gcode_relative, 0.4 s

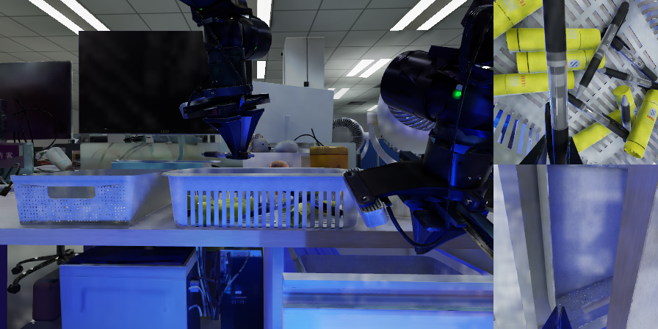R 296 -216 0, 47 -1 -88, 88 -2 47, 0. L 421 6 118, 27 -10 -96, 66 -71 26, 14. Camera -31 -9 103, 100 1 -2, 1 -100 0

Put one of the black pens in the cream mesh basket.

T1 G91 G1 X12.8 Y0.3 Z-29.7 A-0.1 B2.1 C0.1 S0.0
T2 G91 G1 X19.0 Y49.4 Z-1.8 A5.1 B1.3 C-9.8 S0.0
